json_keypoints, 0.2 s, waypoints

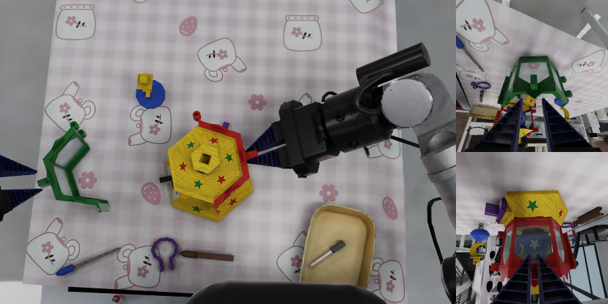R 340 -17 113, -17 75 -64, -97 -22 0, 11. L 286 340 124, 18 -47 -86, 93 37 0, 30. Camera 162 15 968, 21 1 -98, 3 -100 0
{"right": {"points": [360.8, -107.0, 189.9, 355.2, -13.8, 113.0, 325.0, -20.7, 113.0]}, "left": {"points": [264.4, 396.2, 227.5, 309.7, 349.0, 123.7, 262.7, 330.6, 123.9]}}

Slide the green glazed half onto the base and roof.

{"right": {"points": [360.1, -106.3, 189.0, 349.1, -14.5, 112.0, 329.6, -18.9, 112.0]}, "left": {"points": [263.0, 402.6, 217.5, 308.1, 355.7, 113.6, 261.2, 337.1, 113.8]}}
